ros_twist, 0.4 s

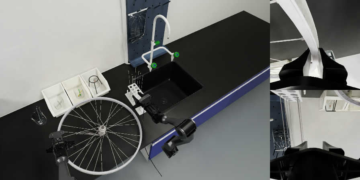R 376 -280 224, 100 7 3, -7 100 -1, 41. L 377 304 133, 61 7 -79, 13 97 19, 14. Camera -236 142 1235, 51 -34 -79, -56 -83 0

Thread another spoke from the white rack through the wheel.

right_twist: {linear: {x: 0.077, y: -0.100, z: 0.001}, angular: {x: 0.01, y: 0.01, z: -0.25}}
right_gripper: {position: 0.042}
left_twist: {linear: {x: 0.000, y: 0.000, z: 0.000}, angular: {x: 0.00, y: 0.00, z: 0.00}}
left_gripper: {position: 0.009}
